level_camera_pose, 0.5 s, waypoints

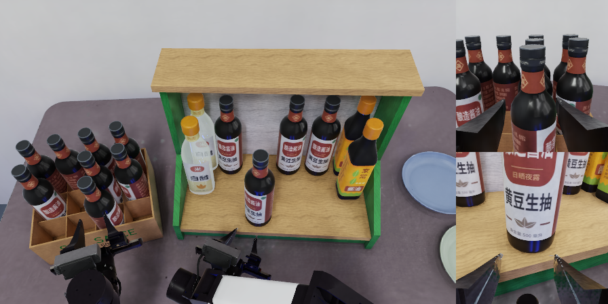R 1 776 339, 39 25 89, 92 -1 -40, 46. L -307 659 327, -32 1 95, 95 1 32, 46. Camera 871, -4 80 60, 100 5 0
R500694335539525589592499460046 L423665332468501595595501532046

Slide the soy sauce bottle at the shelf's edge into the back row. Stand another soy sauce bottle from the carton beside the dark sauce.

R505694345539526589592499460046 L420664346468501595595501532047
